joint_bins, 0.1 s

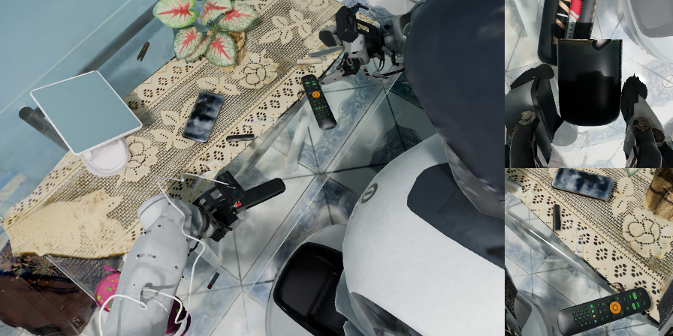R joints -114 -58 134 -131 -25 -35 57, 353 -340 239, 76 45 -47, 52 -85 2, 120. L joints -5 -59 31 -88 38 -40 -17, 375 76 49, -13 -40 -91, -95 32 -1, 54. Camera 182 228 947, 21 -32 -92, -85 -53 0

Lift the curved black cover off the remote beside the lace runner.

132 134 113 123 121 137 132 232 129 138 130 123 126 136 127 98
